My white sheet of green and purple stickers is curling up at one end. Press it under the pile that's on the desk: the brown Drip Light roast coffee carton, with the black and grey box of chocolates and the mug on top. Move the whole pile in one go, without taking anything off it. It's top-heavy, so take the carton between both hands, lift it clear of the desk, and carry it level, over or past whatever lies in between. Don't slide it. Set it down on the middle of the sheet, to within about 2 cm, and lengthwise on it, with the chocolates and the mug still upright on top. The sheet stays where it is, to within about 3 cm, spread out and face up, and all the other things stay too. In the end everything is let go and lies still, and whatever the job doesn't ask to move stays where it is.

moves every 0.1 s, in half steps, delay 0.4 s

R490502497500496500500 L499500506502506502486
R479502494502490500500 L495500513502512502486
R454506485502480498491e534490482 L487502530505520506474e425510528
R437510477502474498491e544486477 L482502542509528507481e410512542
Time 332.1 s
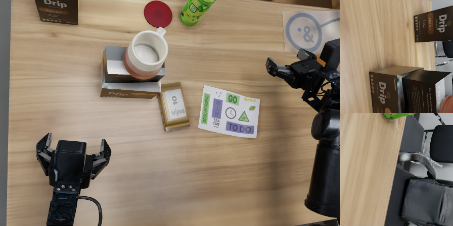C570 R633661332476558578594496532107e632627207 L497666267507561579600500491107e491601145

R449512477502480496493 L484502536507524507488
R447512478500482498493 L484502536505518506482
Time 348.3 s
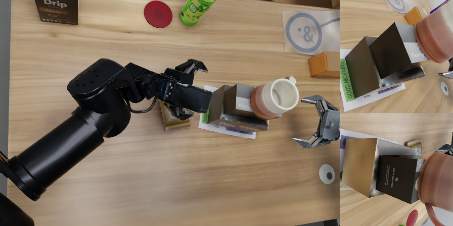C570 R640663283422556526517479596106e676594196 L573662296585552508483542411107e471619227

hold
hold
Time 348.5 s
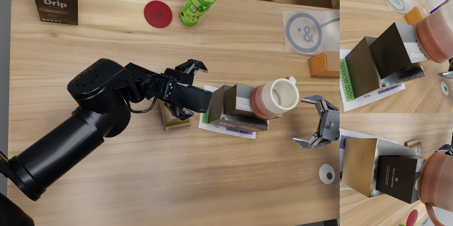C570 R640663283422556526517479596106e676594196 L573662296585552508483542411107e471619227

done
